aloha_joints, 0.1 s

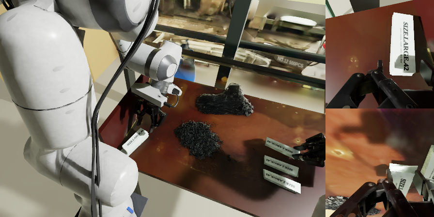R joints 85 -41 -115 -144 -8 149 -106, 429 -313 40, 9 57 -82, -99 16 0, 37. L joints -3 8 1 -144 7 120 6, 309 269 62, -53 14 -84, 24 97 1, 59. Camera -119 12 731, 61 25 -75, 37 -93 -1
[-0.048, 0.147, 0.019, -2.516, 0.120, 2.095, 0.097, 0.67, 1.479, -0.720, -2.011, -2.516, -0.136, 2.606, -1.857, 0.42]

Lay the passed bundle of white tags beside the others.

[-0.043, 0.131, 0.025, -2.555, 0.145, 2.140, 0.112, 0.68, 1.496, -0.716, -2.034, -2.496, -0.159, 2.587, -1.874, 0.00]
